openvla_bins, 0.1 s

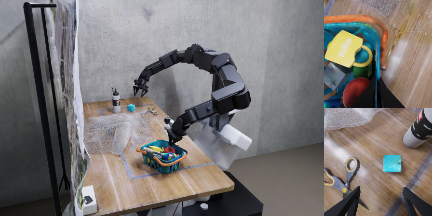R -192 -103 2332, -30 94 -16, -85 -19 50, 69. L 47 193 1574, -39 74 54, 71 -13 69, 5. Camera 824, 0 -94 -34

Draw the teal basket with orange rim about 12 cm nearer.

128 128 128 128 128 128 178 128 128 128 128 128 128 0
